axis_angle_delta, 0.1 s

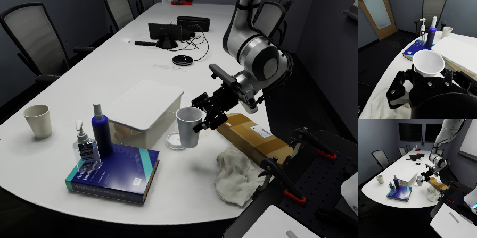R 488 70 161, 35 77 -53, 91 -42 -1, 81. Camera 79 543 610, 57 -59 -57, -70 -72 5

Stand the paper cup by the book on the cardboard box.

position: -2.1 -4.3 1.2; rotation: 0.77 -0.29 -0.57 3.6; gripper: 8.1
